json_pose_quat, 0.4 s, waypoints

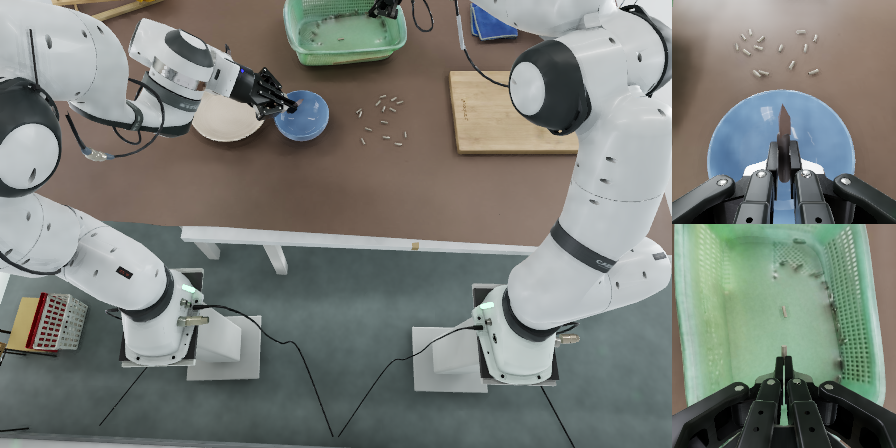R 689 -59 113, 14 45 -88, 98 5 19, 4. L 417 127 88, 7 -76 -65, -100 -10 1, 11. Camera -199 -11 923, 37 2 -93, 5 -100 0
{"right": {"position": [0.689, -0.059, 0.113], "rotation": [0.101, -0.651, -0.719, -0.222], "gripper": 0.004}, "left": {"position": [0.417, 0.127, 0.088], "rotation": [0.285, 0.673, -0.609, 0.310], "gripper": 0.011}}

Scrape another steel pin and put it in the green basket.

{"right": {"position": [0.714, -0.046, 0.058], "rotation": [0.070, -0.646, -0.731, -0.209], "gripper": 0.000}, "left": {"gripper": 0.000}}
